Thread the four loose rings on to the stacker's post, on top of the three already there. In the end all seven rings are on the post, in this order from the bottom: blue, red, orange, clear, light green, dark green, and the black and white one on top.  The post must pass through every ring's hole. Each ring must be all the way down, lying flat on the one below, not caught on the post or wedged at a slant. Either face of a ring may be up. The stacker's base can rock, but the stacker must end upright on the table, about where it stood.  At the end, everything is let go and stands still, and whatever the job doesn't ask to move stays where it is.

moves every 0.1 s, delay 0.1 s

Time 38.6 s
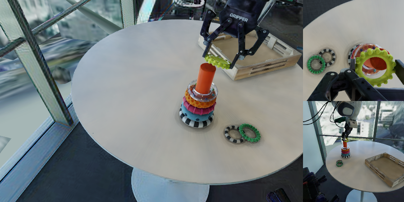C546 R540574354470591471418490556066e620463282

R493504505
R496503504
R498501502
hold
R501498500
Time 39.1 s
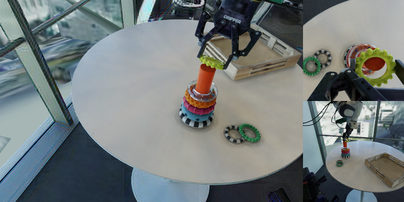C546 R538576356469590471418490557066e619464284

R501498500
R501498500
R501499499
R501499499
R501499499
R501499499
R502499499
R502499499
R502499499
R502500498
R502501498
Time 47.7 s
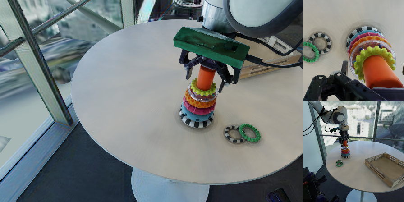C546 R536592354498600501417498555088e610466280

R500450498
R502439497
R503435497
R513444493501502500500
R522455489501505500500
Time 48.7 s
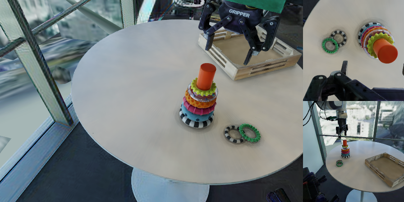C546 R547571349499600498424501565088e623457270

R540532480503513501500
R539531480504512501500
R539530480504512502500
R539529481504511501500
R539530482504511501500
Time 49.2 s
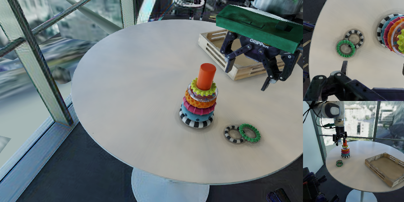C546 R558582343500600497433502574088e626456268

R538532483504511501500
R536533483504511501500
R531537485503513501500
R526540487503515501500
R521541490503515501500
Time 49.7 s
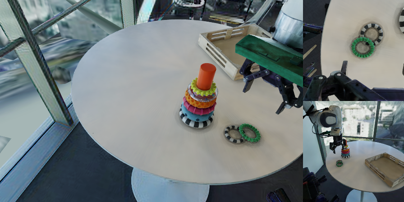C546 R571596337500600498446502584088e627456269

R510546496503515501500
R501548500503515501500
R496543503502512501500
R494540503502509501500
R492535503502506501500
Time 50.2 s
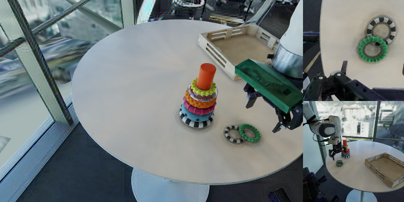C546 R574609336500600498459502591088e622459274

R491526504502504501500
R492522503502503501500
R492519503503502501500
R493518503503502502500
R494517502503501502500
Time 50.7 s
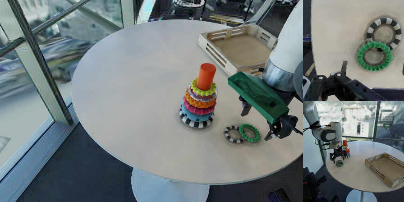C546 R574618336500600498462502593088e616463280

R495513501
R496511502
R496511502
R496511502
R496512502
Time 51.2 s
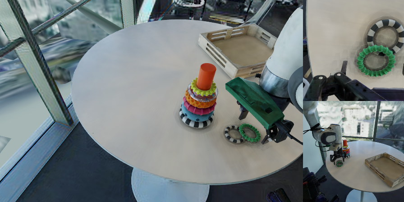C546 R573622336500600498463502593088e614465282

R496510502
R496508503
R497505503
R497504503
R497503503
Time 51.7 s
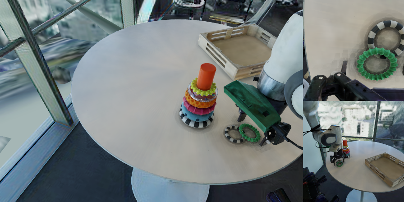C546 R573624336500600498463502593088e613466283

R497503503
R498503501
R500502500
hold
hold
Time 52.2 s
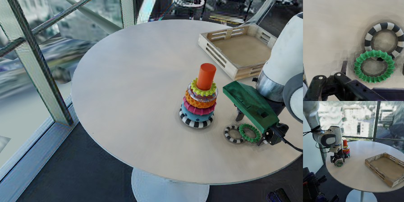C546 R572625337499600500463499593088e612467284

R501499499
R501499498
R501499498
R501499498
R501499499
R501499499
R501498499
hold
hold
hold
R500498500
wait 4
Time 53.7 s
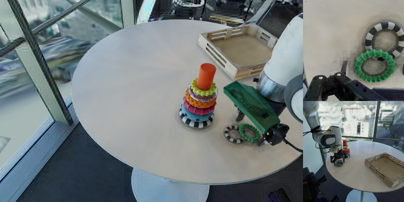C546 R572624337499600501463499593088e612467284

hold
hold
R500500500499500499460
R500500500499500499460
R500500500499500499460
R500500500499500499460
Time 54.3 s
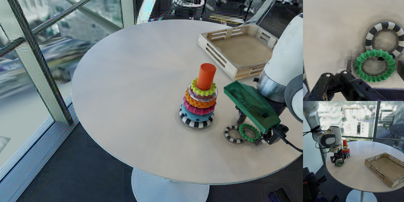C546 R572624337499600501463499593070e612466284

R500500500499500499460
R501501500499500499460
R500501500500500499460
R500500501500500500460
hold
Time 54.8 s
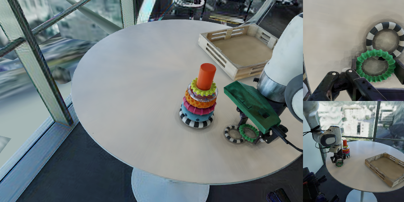C546 R572624337499600500463499593063e613466283

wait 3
R500491501499500500490
R499482501
R496462502496500502490
R493445504494500503490
R488431507493500504490
R484424509493499505490
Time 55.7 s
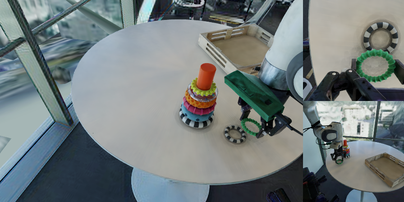C546 R571615337499600495463504593063e617463279

R481424510493499505490
R478428511493499504490
R475432513493500504490
R472436515493500504490
R464444521491500504490
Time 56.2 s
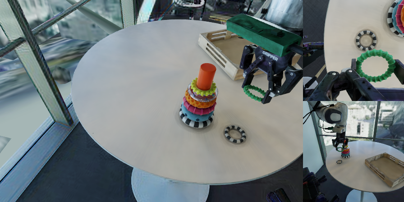C546 R564586341494599486462511592063e627456270

R457451526490499504490
R453472530491499504490
R454492532492499503490
R459508530493500502490
R465515526494500501490
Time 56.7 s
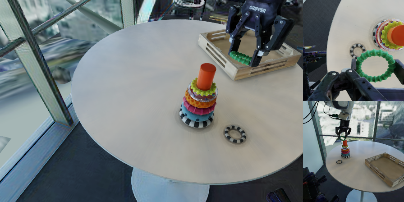C546 R551568348490597477461517590063e624458273

R471517522495500501490
R475515519496500501490
R478512516496500502490
R481510513497500502490
R484509511497501502490
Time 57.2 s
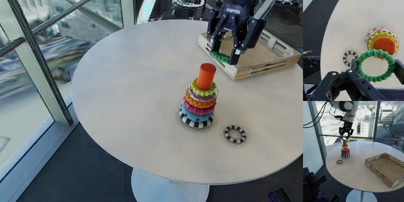C546 R543572354490595472460522589063e617464282

R487510508
R489512506
R490514505
R490514504
R491512505
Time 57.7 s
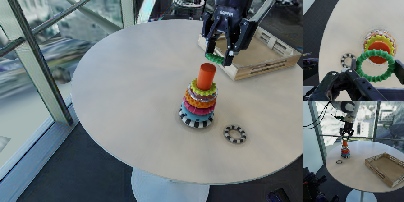C546 R541573354489595471460523589063e615465284

R492509506
R492507507
R492506507
R494506506
R495506505
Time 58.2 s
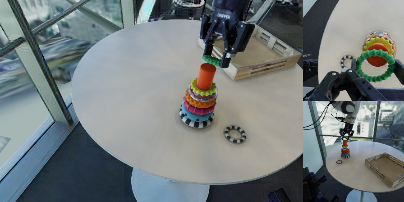C546 R540575355489595470460524589063e614466285

R497504503
R498502502
hold
hold
hold
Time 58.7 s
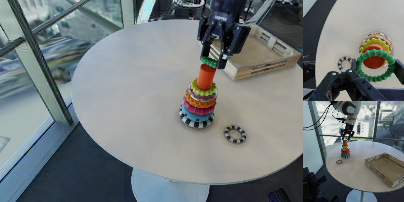C546 R539576356488595470460523589063e614468287

hold
hold
R501499499
hold
R501499499
R501499499
R501499499
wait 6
R501500499
R501500498
R499500496
R497501494
R496501493
R494501492
R493501491
R493501492
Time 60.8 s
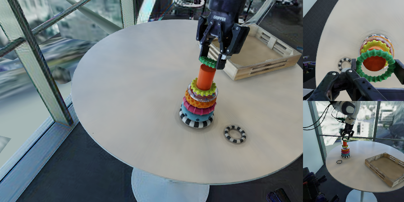C546 R537576355488595470460523589063e614467286

R493502493502501498490
R493503494503501497490
R496506496507501493490
R500509499510501489490
R502509500510501490490
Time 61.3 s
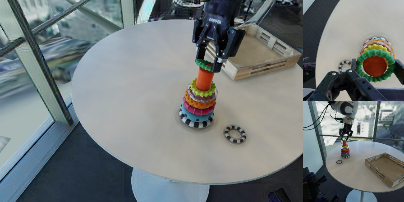C546 R535577353490596472460522589063e612467285

R503509501511501489490
R506509504512501489490
R507508505511501489490
R506508505512501489490
R505509505512501489490
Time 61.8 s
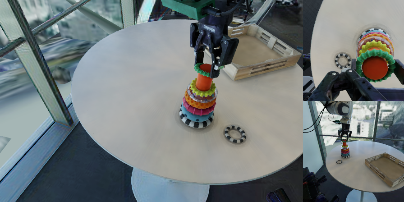C546 R535580353502599484462515591063e610467283

R505509504511501490490
R503510503511501490490
R503511504511501490490
R502510504509501491490
R501512505507501494490
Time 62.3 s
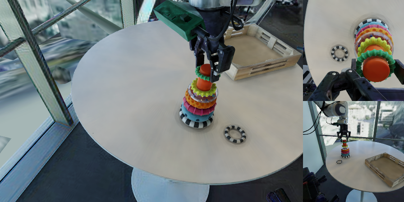C546 R536582353514599496464509593063e608467281

R500513506505501496490
R501512507503501498490
R501512507503501498490
R501513506503500498490
R500512506502500498490
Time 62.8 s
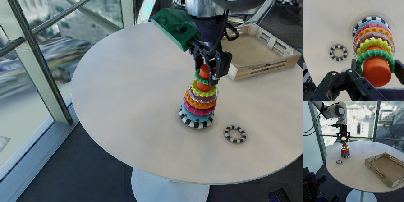C546 R537585353516599499465507593063e606468280

R500513505
R500513505
R499512505
R499513505
R499514505
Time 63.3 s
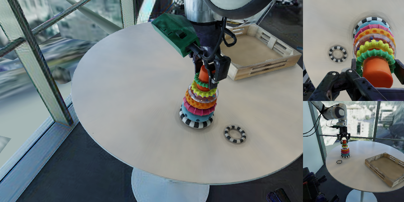C546 R537587353517599499465507593063e605469281

R500512505
R500510505
R500507505
R500506505
R500505505
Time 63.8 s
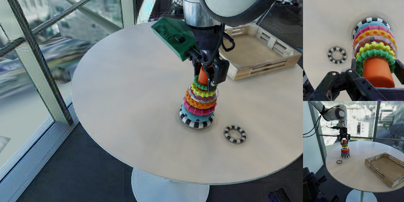C546 R537589353517599499465507593063e604470282

R500505504
R499504503
R499502502
R499500502
R499499502
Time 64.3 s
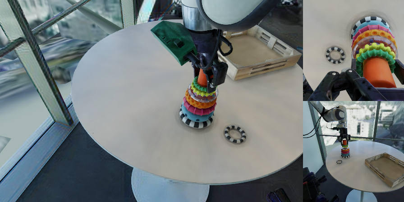C546 R537591354518598500465506593063e604470282

R499498502
R499498502
R499498501
R499499501
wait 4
R500500499500500500526
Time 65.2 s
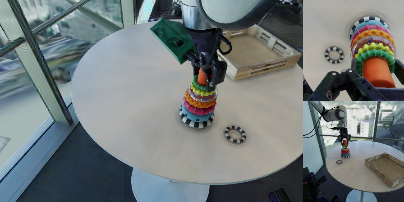C546 R536591354518598501465506593063e604470282

R500500499500500500526
R500500499500500500526
R500500499500500500518
R500500499500500500509
hold
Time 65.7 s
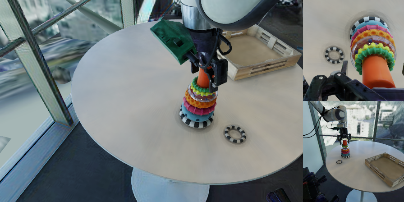C546 R536591354518598501465506593088e604470281

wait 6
R501490500
R501481500
R503463499
R506448496
R517448488
R528454480499501502500
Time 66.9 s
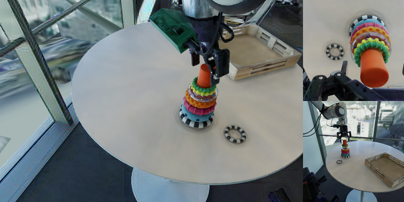C546 R536583355518598501465505594088e606468280

R533467476
R542482470499500503500
R548493466499500504500
R550500464499500505500
R547511466500500506500
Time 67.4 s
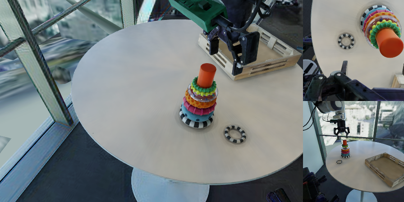C546 R546573348516599501467505594088e616460273

R544520468500501508500
R541526471500501508500
R532534476500501508500
R524540481499500508500
R517544485499500508500
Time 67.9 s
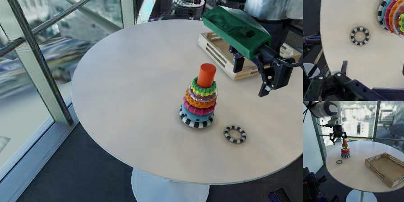C546 R559582340511599501468503595088e625456267

R511547489499500508500
R507549494499501507500
R504551497499501506500
R502537500499500505500
R502538501500500505500
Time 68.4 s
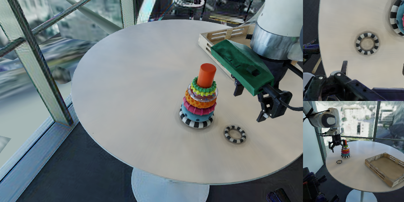C546 R562598336505600500469501595088e622458270

R501539501500500505500
R501539500500500505500
R502539500499500505500
R501536500499500504500
R501527501500500503500
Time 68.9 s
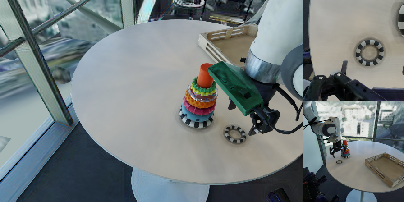C546 R562612336502600500470500595088e615462276

R501522501
R500518501
R499515501
R499514502
R499510503
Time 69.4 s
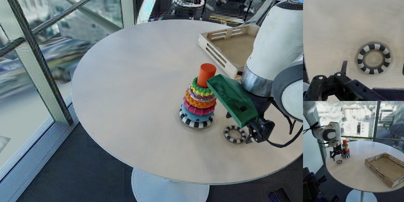C546 R562620336501600500470500595088e610466280

R499509503
R498509504
R498510504
R498511504
R499509504
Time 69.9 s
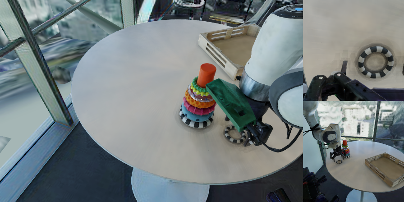C546 R562623335501600500470500595088e608467281

R499507504
R499504504
R498502503
R498501503
R499501503
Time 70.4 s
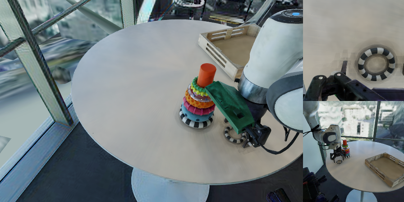C546 R562624336501600500470500595088e607468283

R500502503
R501502502
hold
hold
hold
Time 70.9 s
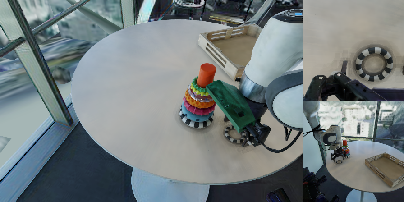C546 R562625337499600500470500595088e608469283

hold
hold
hold
hold
R500499500500500500460
R500499500500500500460
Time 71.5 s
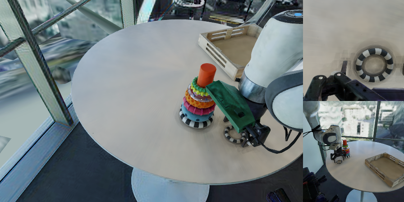C546 R562625336499600500470500595086e608469283

R500499500500500500460
R500499500500500500460
R500499500500500500460
R500499500500500500460
R500499500500500500460
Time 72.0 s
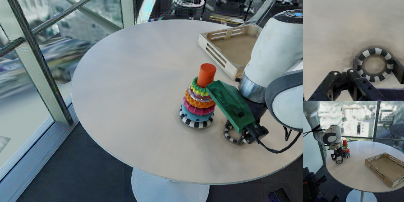C546 R562625336499600500470500595060e608469283

R500499500500500500460
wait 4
R500490499499500501490
R500481499
R499462500496500504490
R500446499492500506490
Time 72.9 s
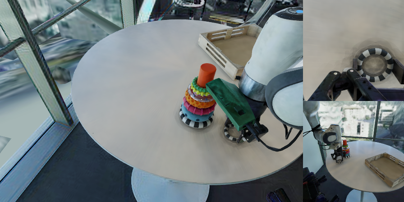C546 R561622337497600500470499595060e611467282

R499431500490499507490
R498423502490499508490
R496421502491499508490
R494422501491499507490
R491426502491499507490
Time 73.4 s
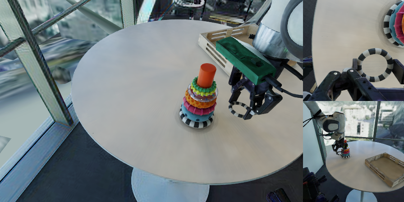C546 R559599340487599491470505595060e622459275

R489428505490499507490
R481436513489499508490
R474444522488499509490
R470466528489499508490
R471486530490499506490
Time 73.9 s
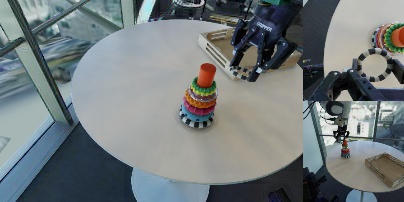C546 R552572344475595481468510594060e628456269

R473503528491499504490
R477511524491499502490
R481513520492499501490
R484512516494499501490
R487510513495499500490
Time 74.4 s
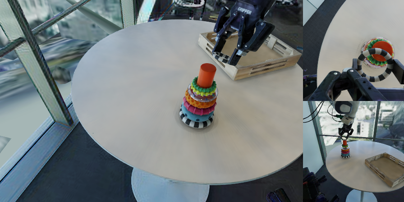C546 R543570353469592475467515593060e623460278

R490508509495499500490
R493505507495499500490
R495506504496499500490
R497508502497499499490
R497510500497500499490
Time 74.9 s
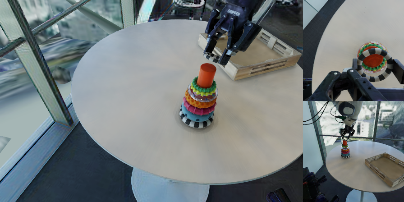C546 R539573356468591472466516593060e620463282

R497510500497500499490
R497508500
R498506501
R498504501
R498503501
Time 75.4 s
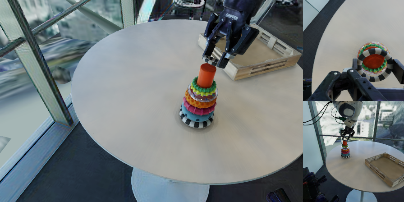C546 R539575356468590471466517592060e619463284

R498503501
R499503501
R500502500
hold
hold
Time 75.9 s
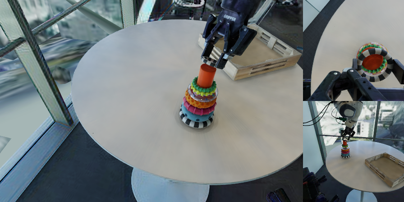C546 R538576356468590471466518592060e619464285

hold
hold
hold
hold
hold
hold
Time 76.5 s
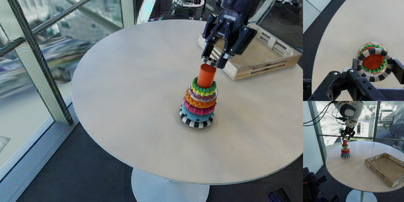C546 R538575356468590470466519592060e619464285

R498500497
R496500495
R496500494
R495500494
R495501493
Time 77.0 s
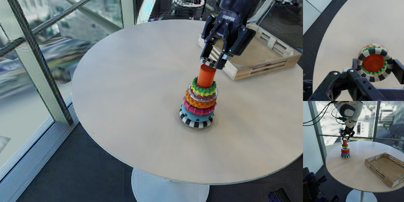C546 R537575355468590469466519592060e618464285

R495501494
R495502494503500498490
R496504494504500497490
R498507497508500493490
R500510500512500490490
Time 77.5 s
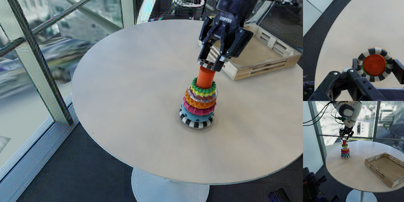C546 R535575353470590469466520592060e618464284

R501509501512500491490
R502510501513500491490
R505511502514500490490
R507510502513500490490
R507510501513500490490
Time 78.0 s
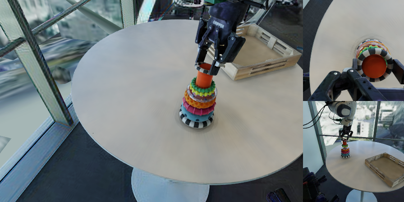C546 R535579354483597481468513594060e615464282

R506509501514500491490
R506509501513500492490
R504509500513500492490
R504509499512499493490
R503508499511499494490
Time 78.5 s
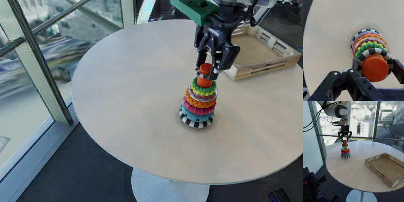C546 R536582354494600492470506595060e613464280

R502509499508499497490
R502509500506499499490
R502509501505499500490
R502510502504499500490
R501512502504499501490
